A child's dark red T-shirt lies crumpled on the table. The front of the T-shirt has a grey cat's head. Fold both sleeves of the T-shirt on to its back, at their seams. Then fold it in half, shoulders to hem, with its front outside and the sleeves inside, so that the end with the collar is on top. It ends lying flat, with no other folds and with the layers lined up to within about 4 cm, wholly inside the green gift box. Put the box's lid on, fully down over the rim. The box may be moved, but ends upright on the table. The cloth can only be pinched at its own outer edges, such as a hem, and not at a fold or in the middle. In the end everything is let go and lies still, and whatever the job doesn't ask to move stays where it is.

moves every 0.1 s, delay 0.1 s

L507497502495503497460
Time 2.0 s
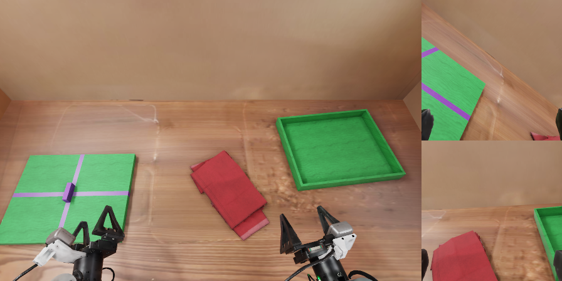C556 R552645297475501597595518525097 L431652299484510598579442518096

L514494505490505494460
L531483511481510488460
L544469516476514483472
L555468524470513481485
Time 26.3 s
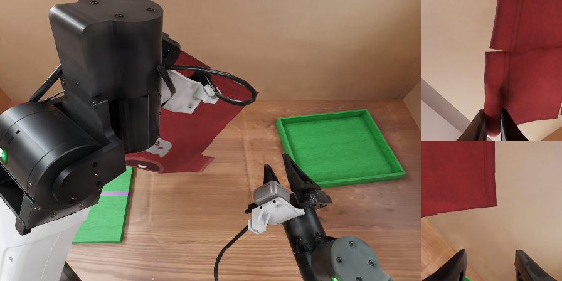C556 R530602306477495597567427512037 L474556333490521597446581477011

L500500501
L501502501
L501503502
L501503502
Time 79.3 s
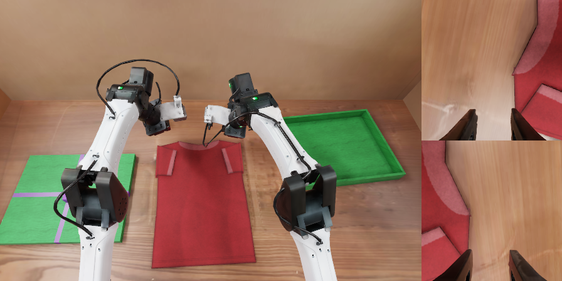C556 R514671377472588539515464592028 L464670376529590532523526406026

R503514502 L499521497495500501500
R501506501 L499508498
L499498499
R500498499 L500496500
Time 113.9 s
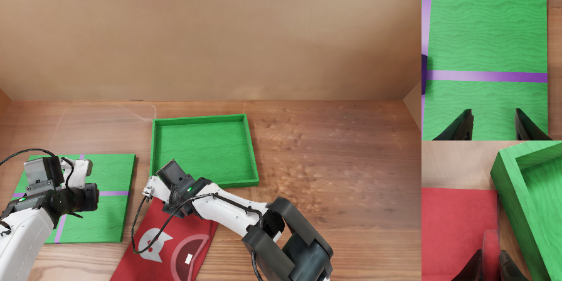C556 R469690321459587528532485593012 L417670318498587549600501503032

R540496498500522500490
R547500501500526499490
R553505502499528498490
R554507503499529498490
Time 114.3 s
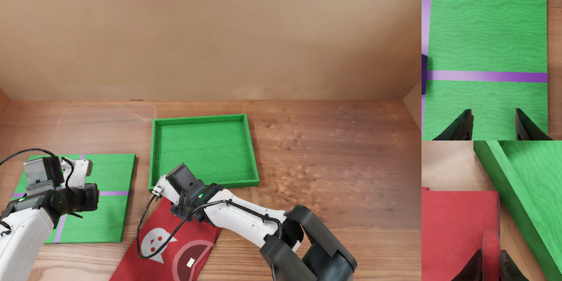C556 R478687319463586534547486587011 L417670318498587549600501503032

R554506502499529498490 L507501500500498500500
R554505502500529499490 L514502501
R553505501500528499490 L526504501500497499500
R552505500501528498490 L537507500500497499500
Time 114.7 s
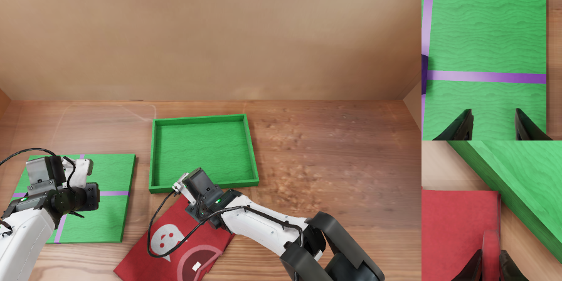C556 R492687319472587541567487573011 L419669319496587549600502504032

R549505499501527498490 L542512497499497498500
R546505498501526498490 L542516494498496498500
R544505499501525499490 L540516495497496498500
R544505499501525498490 L540516495497495499500
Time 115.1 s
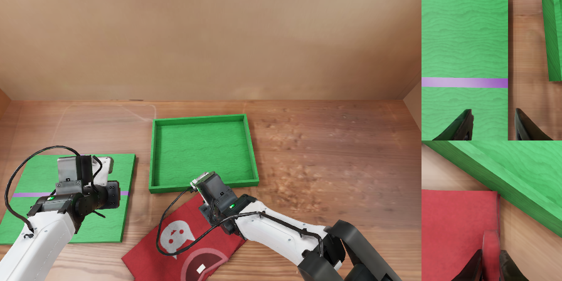C556 R503687318482587546581487557011 L433669320498586551600501502032

R543506498500524498490 L540516495498495499500
R543506497500523498490 L539518494497495499500
R544507496500523497490 L538520493496495499500
R544508495500523497490 L538522494495495500500
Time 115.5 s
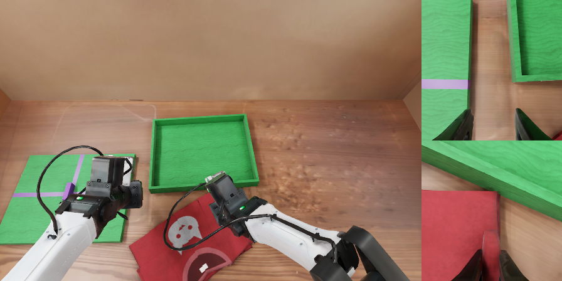C556 R513687317491587548591488539011 L449669320500585553600499502032

R544509495501524497490 L536522495495495500500
R545510495501524497490 L533519497496495501500
R539510495501520496490 L524513500498495501500
R534509496500517496490 L518509502499495500500
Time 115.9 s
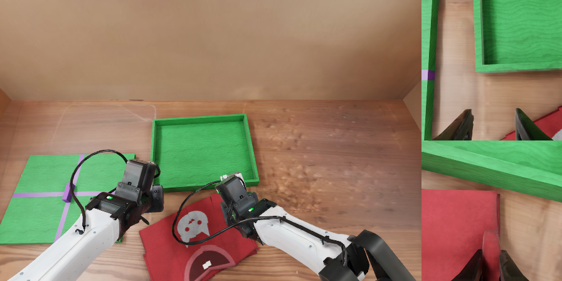C556 R521688317499587549596488523011 L459673319499587549600499503032

R525507496500512496490 L509508501499496500500
R521506496501509496490 L505508501499497501500
R518506495501507496490 L503508500
R517506495501506496490 L503508500
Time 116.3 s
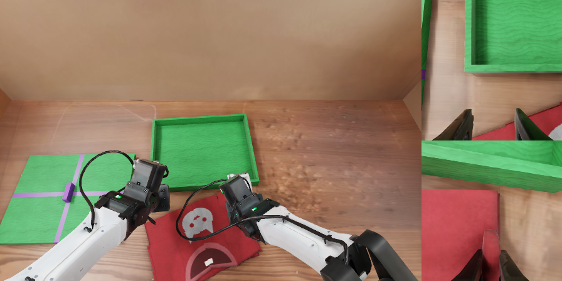C556 R524689317503587549598488516011 L462673319498587550600499506032

R515505496501506496490 L504508500
R515505497501506496490 L504509500
R512503498501505497490 L503507500
R509502499501503498490 L501504500
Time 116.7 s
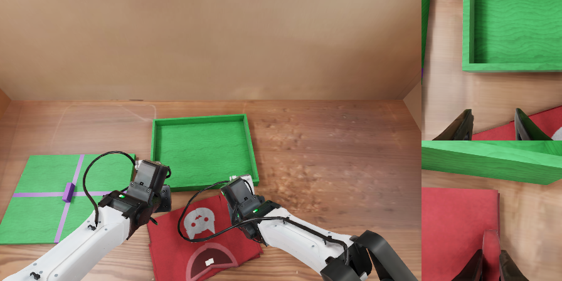C556 R527690316506587549598486513011 L462675319497587549600500506032

R504501500
hold
hold
hold
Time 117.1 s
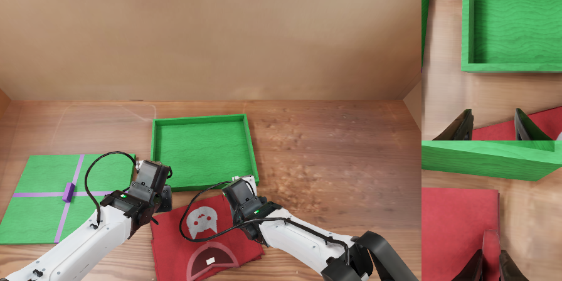C556 R528690316509587549598484511011 L462675319497587549600500507032

hold
L498502492500497500500
L496503484500494500500
L492506467499486500500
L487508452500480499500
L486505455501479499500
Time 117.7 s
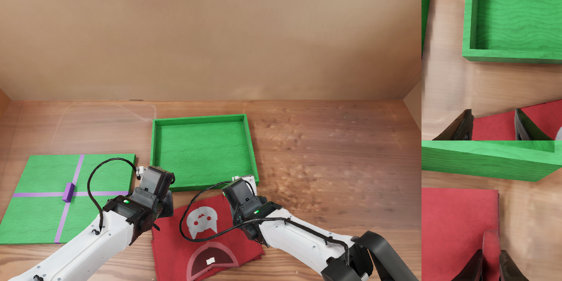C556 R528690316509586549598484511011 L462678312492588547599501515032

L485503465502480499500
L488502480502486499500
L490502487501491500500
L492502491500495500500
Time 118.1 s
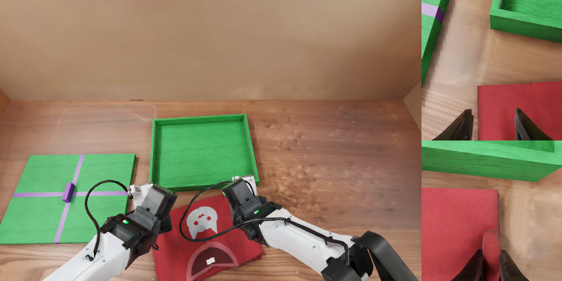C556 R528690316509586549598484511011 L460678305487587547596499528032

L494502491
L494502491
L494502492
L496501494
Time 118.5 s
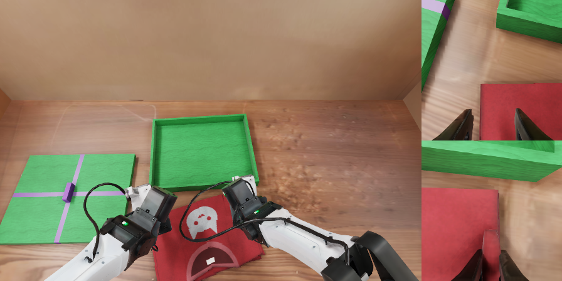C556 R528690316509586549598484511011 L459678304486587547595499531032

L497501497
L498501498
hold
hold
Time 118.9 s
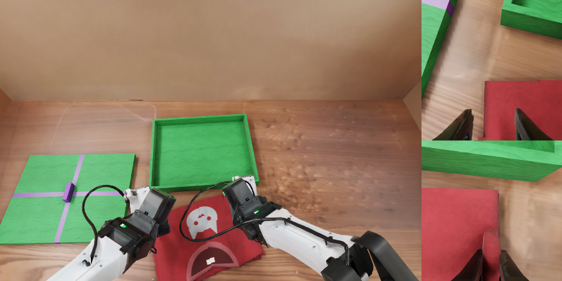C556 R528690316509586549598484511011 L459678303485587546595499532032

hold
L499507499
L499514499
L499526499
L499537500499501501500
L497538497497501502500
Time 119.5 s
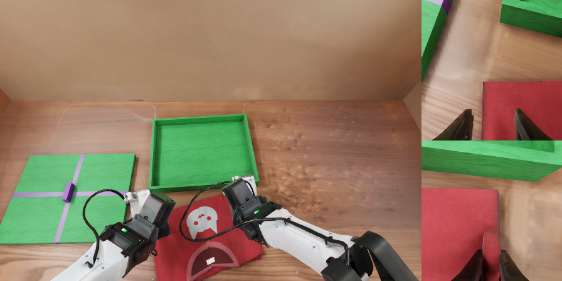C556 R528690316509586549598484511011 L459684304487586549595497532032

L497533495496501502500
L498519497498502502500
L499511499498502501500
L499506500
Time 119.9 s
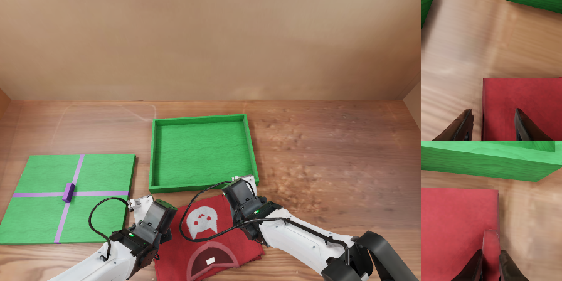C556 R528690316508587549598484511011 L458691302486587548595498531032

L500505501
L500505501
L500505501
L500504500
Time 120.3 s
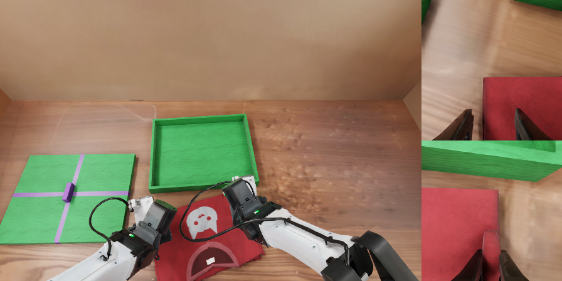C556 R528690316508587549598484511011 L458691302486587548595499531032

L500503500
hold
hold
L501500500500500500466
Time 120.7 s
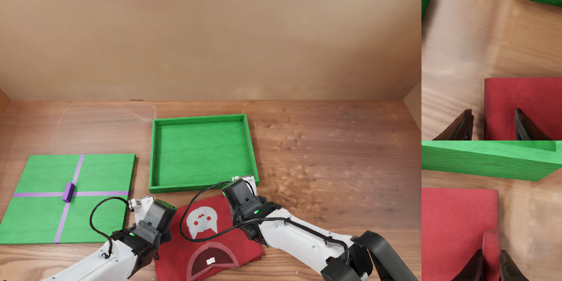C556 R528690316508587549598484511011 L458692302485587547595500530032

L501500500500500500466
L501500500500499500489
L501499500500500500489
L501499501500499500489
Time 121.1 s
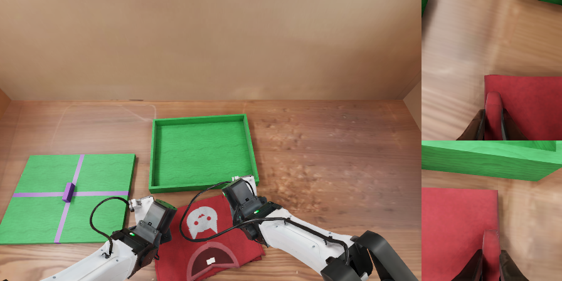C556 R528690316508587549598484511011 L458693302485587546595500530011

hold
hold
hold
hold
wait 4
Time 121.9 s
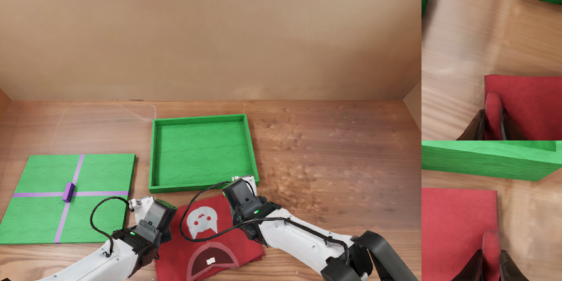C556 R528690316508587549598484511011 L458693302485588546595500531011

L501498506501502500490
L502497511501505500490
L504496522501510500490
L507494531501514500490
L510495536501517500490
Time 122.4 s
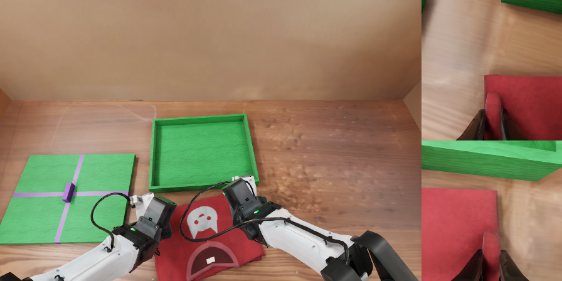C556 R528690316508587549598484511011 L458692306486587547596500528011

L512498537500519500490
L511500529500517500490
L510500523500515500490
L508498514501511499490
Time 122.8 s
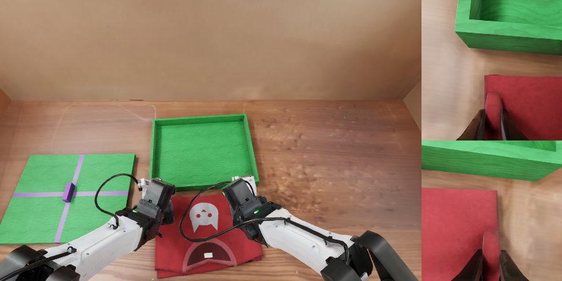C556 R528690316508587549598484511011 L461692316492588548599501515011

L506498509501507499490
L504498505501505498490
L504498505501503498490
L503498504501503498490
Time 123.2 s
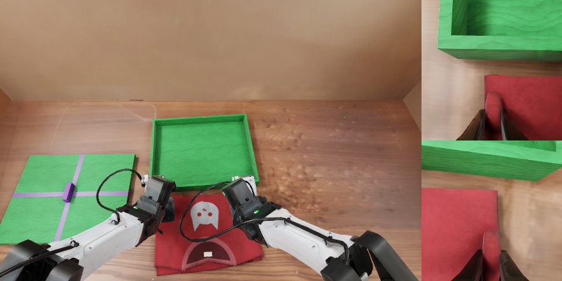C556 R528690316508587549598484511011 L462693317494588548600502509011

L503498504501502498490
L503498504
L502498503
L502498502
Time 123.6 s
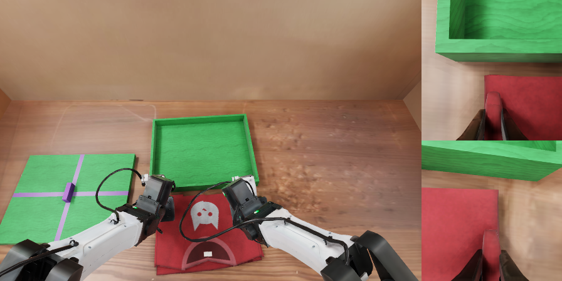C556 R528690316508587549598484511011 L462692318495587548600501508011

L501498502
L501499501
L501499501
hold
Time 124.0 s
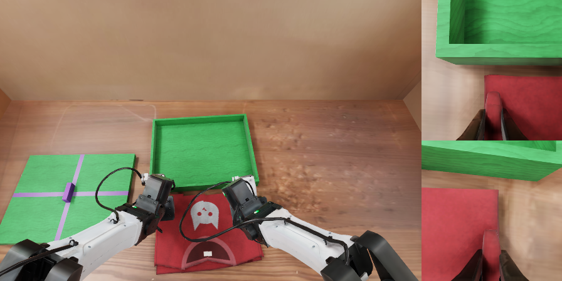C556 R528690316508587549598484511011 L462692318496587549600501508011

hold
hold
R501494499505501501490 L501492499506500501490
R501488498511502502490 L501485498512500501490
R502473497524503503490 L498469494524500503490
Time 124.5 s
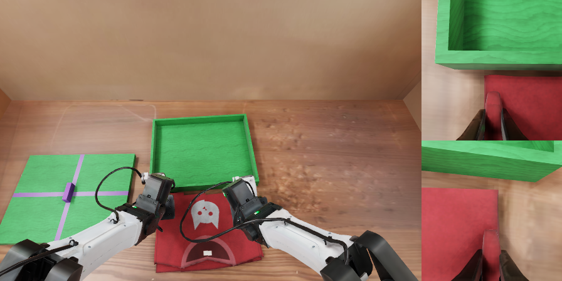C556 R529691316509586551598484510011 L462691320497585552600499508011

R501457498535505505490 L495458489533499506490
R502449506533505504490 L491454496529498507490
R506450514526505501490 L486455506522496509490
R508456528519505499490 L485462520516495508490
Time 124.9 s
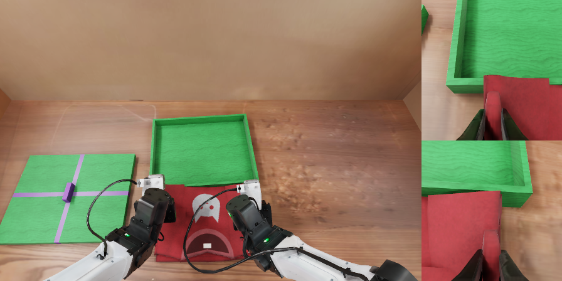C556 R528679318505563577599490503011 L465675322500561579600495504011

R506459535516503498490 L486466529513496508490
R503465545512502498490 L488472539510497506490
R500469553511502498490 L487480546507496506490
R498481554505501497490 L488493547501497505490
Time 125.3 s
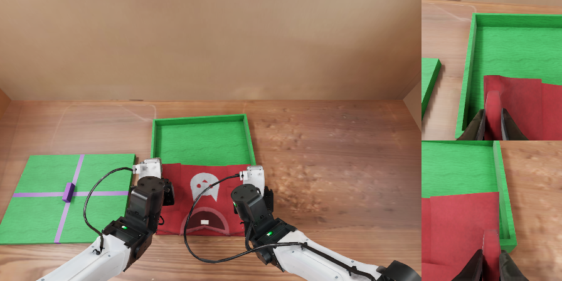C556 R528670329506553585599490499011 L463665333497550586600497506011

R495489553500499498490 L490500547498499504490
R492494553497498499490 L491505547495500502490
R491498553495497500490 L492512546492500502490
R491504551492497500490 L493518545489501501490
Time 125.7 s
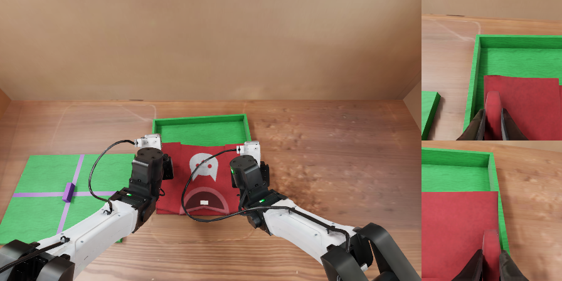C556 R528670346510554584599487497011 L461664350494552585600499508011

R491507550490497500490 L494521544488501500490
R490510549489498500490 L494524543487500499490
R490511549489498501490 L494525542486500499490
R490512548489498501490 L494528541486500499490
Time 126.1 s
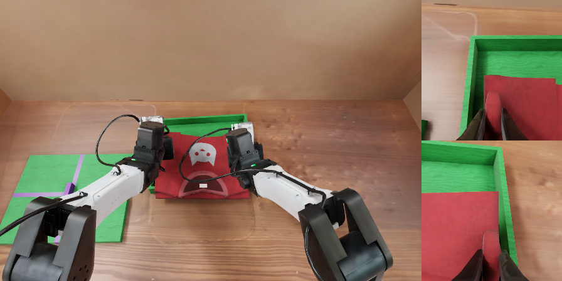C556 R527676363511568573599484500011 L460672368495566575600500507011

R491514547489498501490 L493529541486500499490
R492515546488498501490 L493531539485500499490
R492517545487498501490 L493533538484500499490
R493515535490498501490 L495530528487500499490
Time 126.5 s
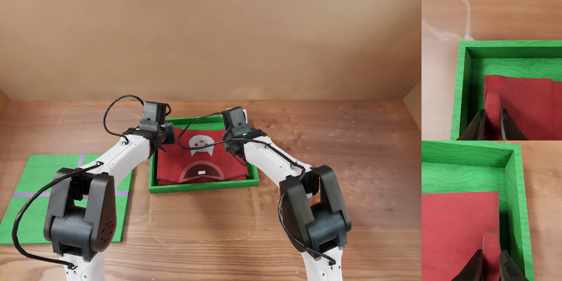C556 R526683375512579561599483503011 L458680380495577564600500507011

R494512526494499502490 L496526519491500499490
R495504515498499502490 L497517507495500500490
R495498510 L497510503
R497495505 L496507499
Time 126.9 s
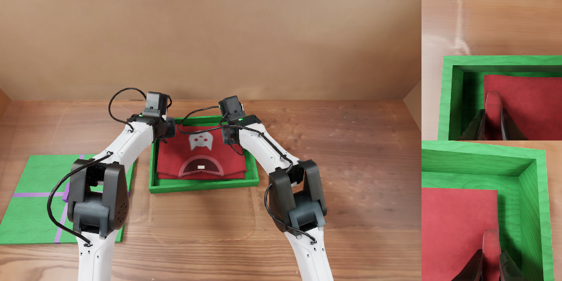C556 R525689382511584554599484504011 L458687387497582557600499507011

R498495504 L496507498
R498496504 L496509497497499501490
R498496504 L495509497497499501490
R499497503 L496508497497499501490
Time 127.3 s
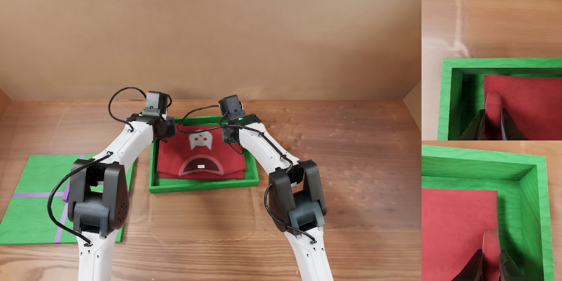C556 R524688383511583555599484505011 L458687387497582557600499506011

L497506498
L498503499
R501502500
hold
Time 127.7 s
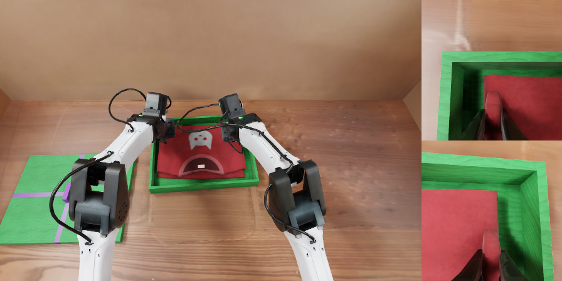C556 R524687383510583555599485505011 L457689386496583555600500507011

hold
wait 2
R500499500500500500517 L500499500500500500516
R500499500500500500517 L500499500500500500516
R500499500500500500512 L500500500500500500512
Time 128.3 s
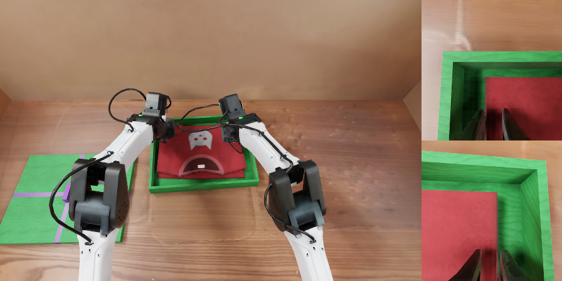C556 R524687383510583555599485505020 L457688386496584555600500507019

hold
hold
hold
hold
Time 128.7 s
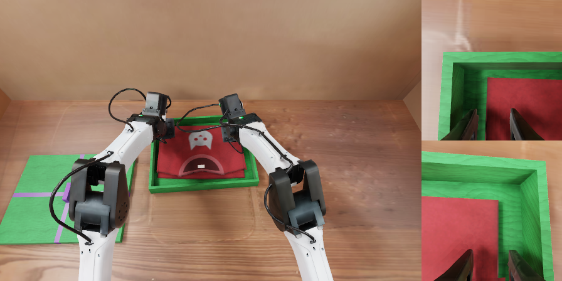C556 R524687383510583555599485505027 L457688386496583555600500507025

hold
R500493498 L500493497
R499486495 L500486495
R501470489 L499470489
R501453485 L497454485
R508446477504491503500 L482446474505500500500
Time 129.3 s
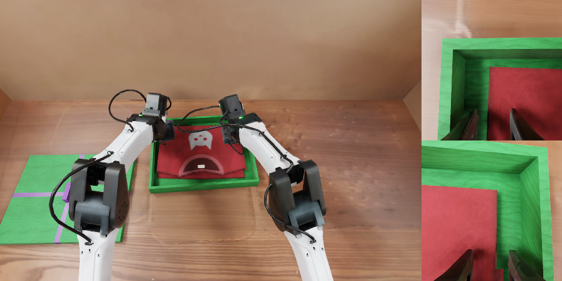C556 R525688381511585551599484505027 L457689383496586551600501507025

R513443473506483506500 L467442466508501500500
R521453468505476506500 L453453458509501500500
R526467465503473506500 L446468453507502500500
R525479460502470506500 L447480448505503500500
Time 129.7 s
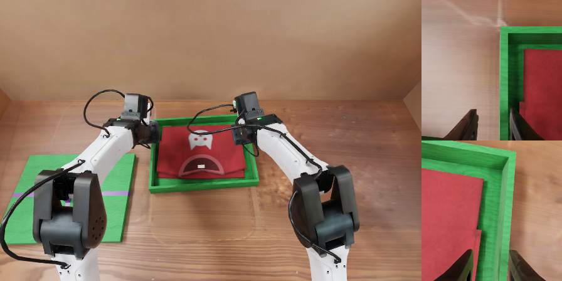C556 R532675373500583555598488518027 L444677373494583556600501509025

R521484458502467506500 L451485447504505500500
R518482458503466507500 L454483448505506500500
R516478459504465507500 L455481449506507501500
R515477459505465508500 L455480450506507501500
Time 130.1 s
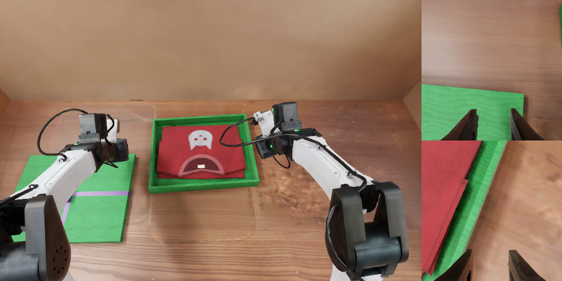C556 R544674361481584551590494543027 L424676356494582557599501510025

R515478457505464508500 L455482450506508501500
R514479456505464509500 L456483451506508501500
R514480457506464509500 L457485451507509501500
R512479460508465509500 L463485454507509501500
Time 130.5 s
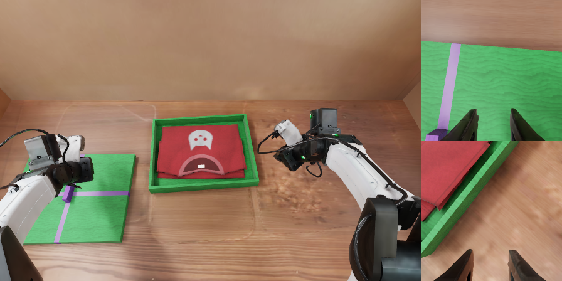C556 R555671348461583540575503567027 L403673339493580559599501510025

R510478464510467509500 L468486457506510501500
R505476477513473507500 L481488468505510501500
R501476489514479506500 L491489478505509501500
R496480496512485504500 L504491489505508500500
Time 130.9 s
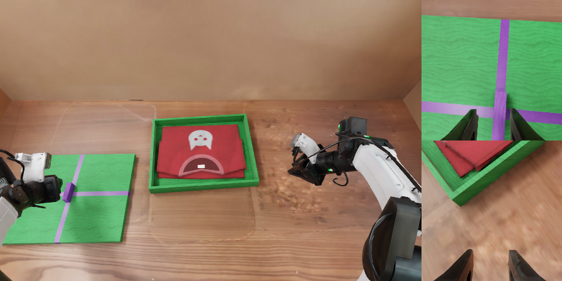C556 R561669336445579527554509583027 L388671327494579562600501508025

R494485498509491503500 L509492494504507500500
R494489499506494503500 L511492497504505500500
R494491499504497503500 L510493497503504500500
R495491499503498502500 L509493496503502500500
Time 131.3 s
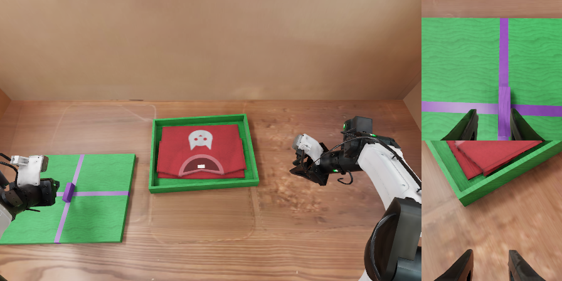C556 R561667336442577527547504588027 L387671325497578563600501504025

R495492499502499502500 L509493496503502500500
R496492499 L506493498
R496493499 L504495500
R497494499 L502499500
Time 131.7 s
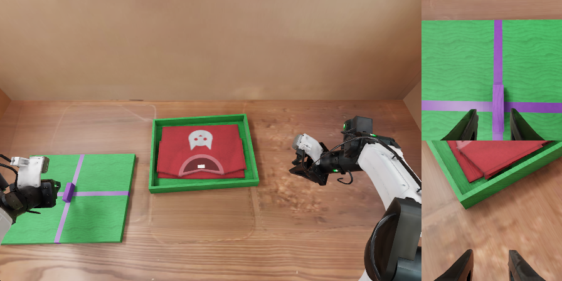C556 R561666336440575528546504589027 L389669324498576565600501502025

R498494499
R498496499
R499499499
hold
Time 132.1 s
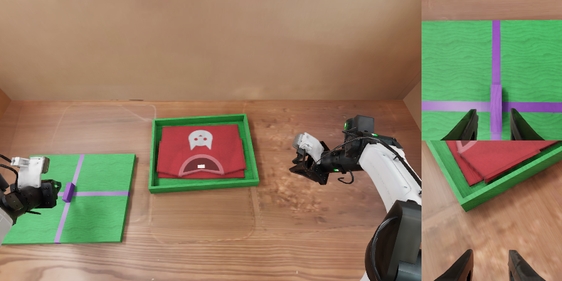C556 R560664336440575529546502589027 L390669324498576565600501502025

hold
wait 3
L500505501500500500526
L500510502500500500526
L502524504499500499512
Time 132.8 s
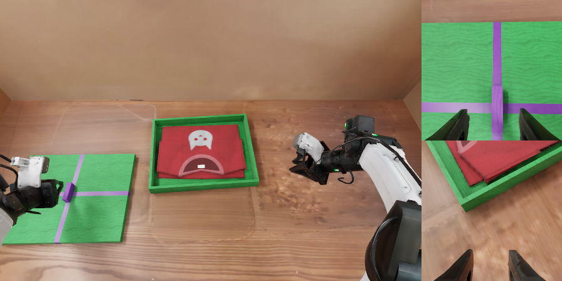C556 R560664336440575529546502589027 L389669325498575566600502502045

L503538506
L504550504496500497500
L507557501494500495500
L507548499494500496500
